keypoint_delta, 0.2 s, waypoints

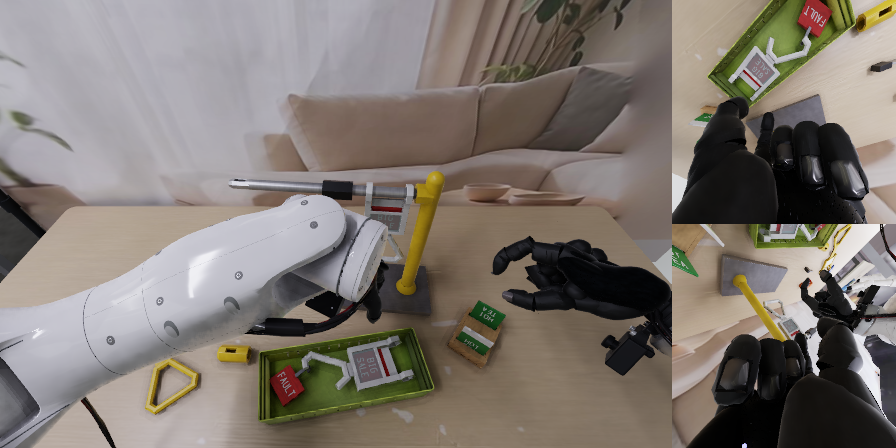R 224 352 232, -97 26 -1, 1 0 -100, 25, tips -12 -133 200, 8 -165 202, -4 -123 119, -5 -129 104, 21 -117 96. L 51 455 251, 37 83 -41, -10 48 87, 30, tips -18 139 203, 3 170 193, -4 127 108, 4 136 94, 15 128 80. Camera 622, -1 72 70, 100 1 0

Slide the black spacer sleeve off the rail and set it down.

R500500500500500495500500504t500500500i500500500 L481437517510504534505511515t499498500i499501501
